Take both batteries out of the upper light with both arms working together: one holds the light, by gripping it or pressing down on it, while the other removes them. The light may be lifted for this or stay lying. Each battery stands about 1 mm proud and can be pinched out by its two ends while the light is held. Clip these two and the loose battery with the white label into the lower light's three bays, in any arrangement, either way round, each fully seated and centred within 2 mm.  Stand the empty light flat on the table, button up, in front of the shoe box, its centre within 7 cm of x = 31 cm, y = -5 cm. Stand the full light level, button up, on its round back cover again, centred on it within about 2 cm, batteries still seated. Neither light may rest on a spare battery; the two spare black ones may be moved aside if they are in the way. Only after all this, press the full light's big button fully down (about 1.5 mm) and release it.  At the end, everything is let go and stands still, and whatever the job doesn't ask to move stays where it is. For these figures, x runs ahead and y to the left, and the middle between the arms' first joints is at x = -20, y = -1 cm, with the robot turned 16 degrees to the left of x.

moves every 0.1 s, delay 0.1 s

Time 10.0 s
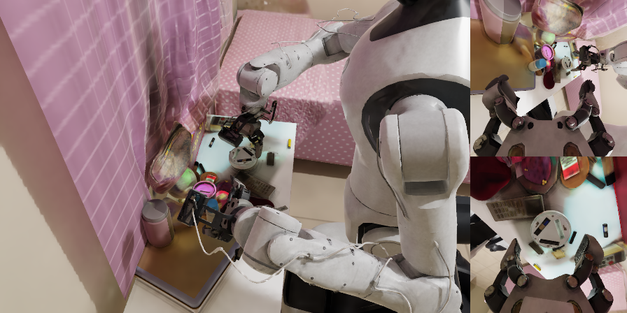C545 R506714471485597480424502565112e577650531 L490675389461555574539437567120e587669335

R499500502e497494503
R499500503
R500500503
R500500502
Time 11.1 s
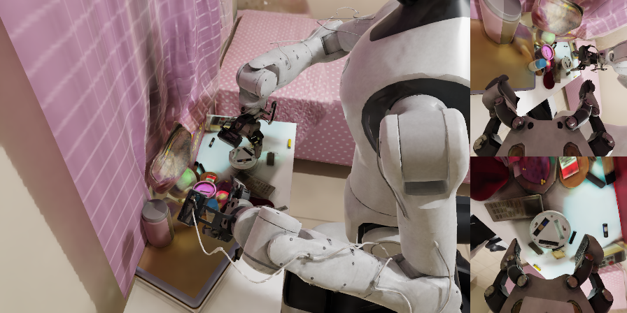C545 R506715472485597480424502566112e577649532 L490675389461555574539437567120e587669335

R502517501e500497502
R502516500500500500494e498496502
R500512502
R499507501
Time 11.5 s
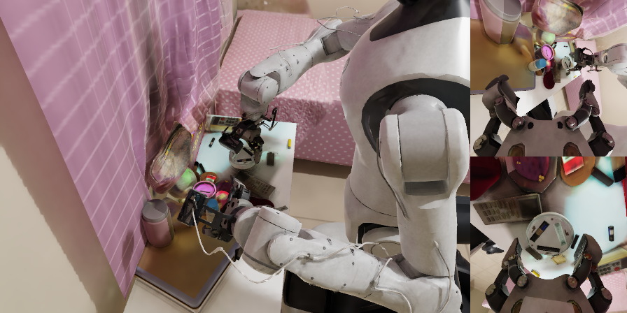C545 R506721472484597481425500566107e577648532 L490675389461555574539437567120e587669335

R500505500
R501503498
R501502498
R500501498
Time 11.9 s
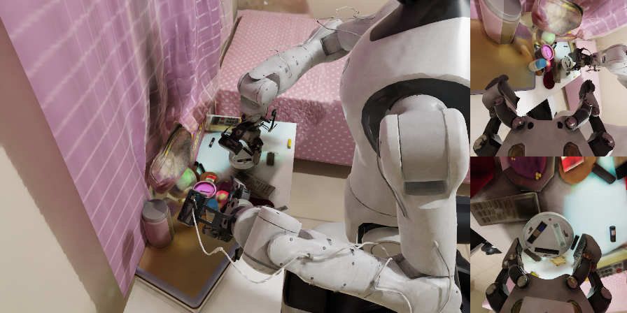C545 R506722472484597481425500566106e577649532 L490675389461555574539437567120e587669335

hold
hold
hold
hold
R500500500500499500464
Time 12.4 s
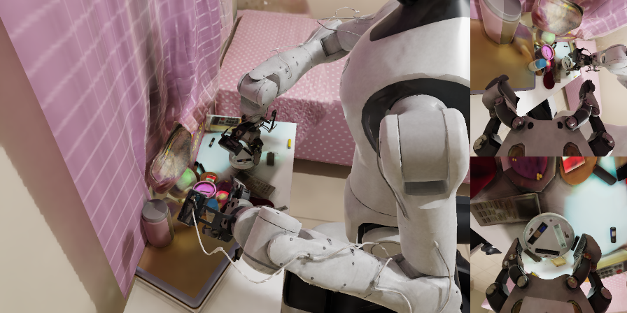C545 R506722472484597481425500566106e577649532 L490675389461555574539437567120e587669335

R500500500500499500464
R500500500500500500476
R500500500500500500485
R500500500500500500485
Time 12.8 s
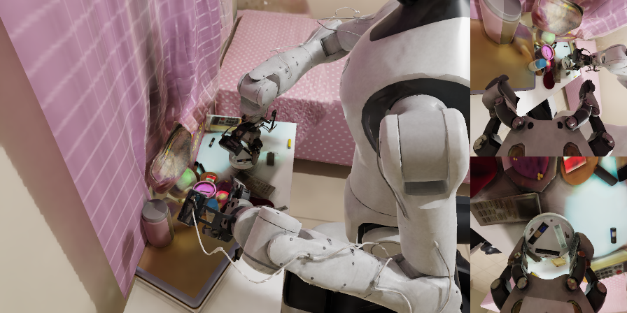C545 R506723472484597481424500565086e577649532 L490675389461555574539437567120e587669335

R500500500500500500485
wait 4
R500494500 L501498506503500497492
R500489500 L503496512506500494492
R500475500498500501490 L505492525513501489494e493498492
R500465500496500501490 L507489535519501484500e491498492
R501456499489501503490 L509490539520501481500
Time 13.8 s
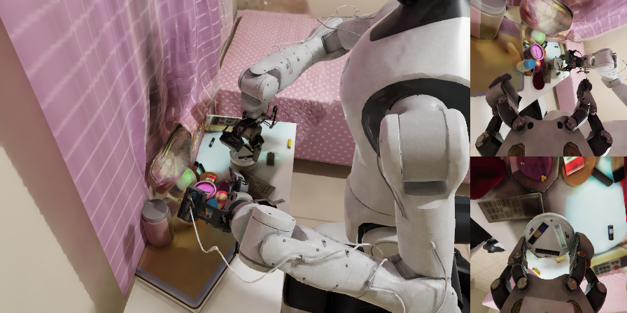C545 R507717471485597479424502565086e578647534 L492672396468548582531424557112e585670335

R504452498483500504490 L509487542522502481500
R507451500480500505490e530479524 L509485543523502481500e494505511
R508451499479501505490e532480522 L508486543522501481500e496504509
R508452500479501504490 L510489542521502480500
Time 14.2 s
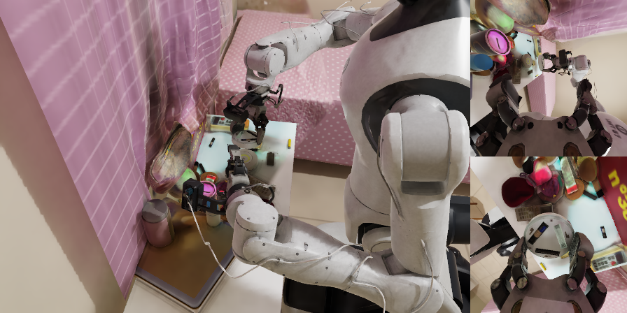C545 R509698469480587455424514563086e586641541 L496666413480526594508404528112e582672339

R508453498479500504490 L510487543522502480500
R505458493480500504490 L509488542522501481500
R503462488481501504490 L509489542523501481500e509505531
R500469481482500504490 L510496540523502480500e512502531
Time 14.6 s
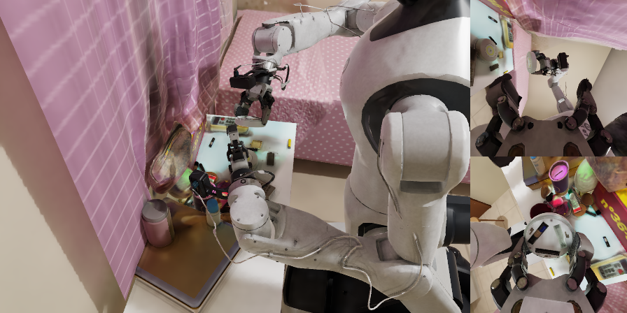C545 R511679467475568432423528557086e596635546 L499660430486500599481402497112e584674351

R498473476483500504490 L512506539522502479500
R497479477486500502490 L513515536522501480500
R498483479489499502490 L514521534521502481500
R498489486492499502490 L512522528518502483500
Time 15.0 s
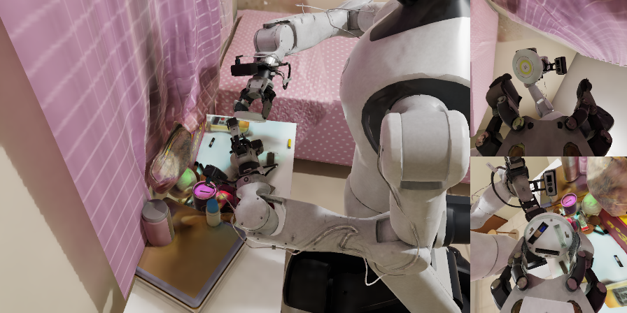C545 R510669458472551419422536550086e598636546 L504662444485472595455416468112e589675364

R499493491495500501490 L510519523515501486500e503499510
R500497496 L507513515510501490500e499500498
R500497498 L507512511504502494500
R501498499 L503504505502501498500
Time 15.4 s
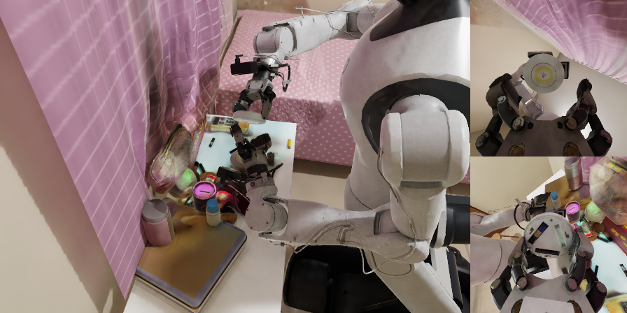C545 R509667455471546416421538548086e597637545 L507669452480458589441433455112e591674369

R500498499 L501501503
Re501504498
hold
hold
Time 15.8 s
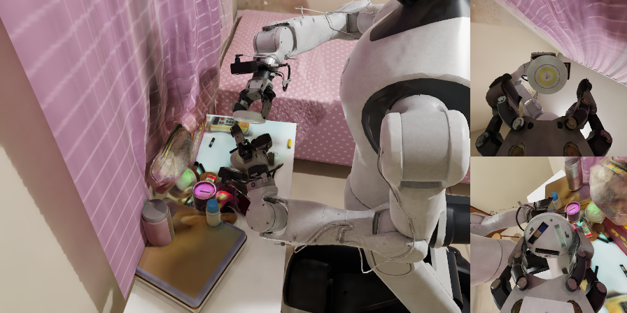C545 R509667455471545416421538548086e597638545 L508669453480458588440434455112e591674369

hold
hold
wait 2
L501493507
L501487514
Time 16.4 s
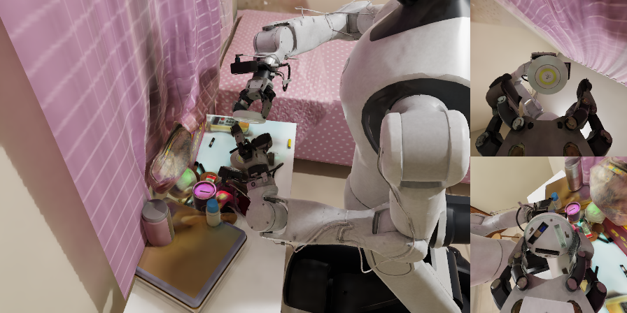C545 R509667455471545416421538548086e597638545 L508669453480457588440434455112e591674369

L503484516500500500494
L503486515500500500494e500500497
L503493509e499501493
L503499503
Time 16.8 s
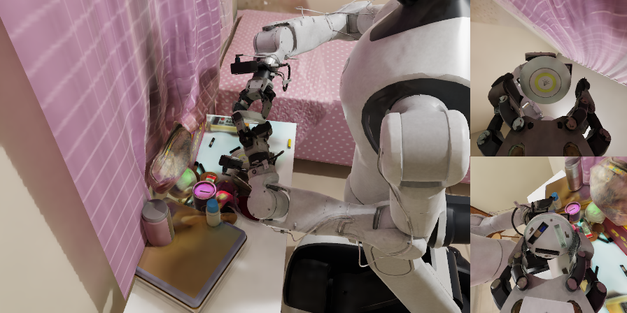C545 R509667455471545416421538548086e597638545 L509663459480457588440434454107e591674371

hold
hold
L499500499500500500460
L499500499500500500460
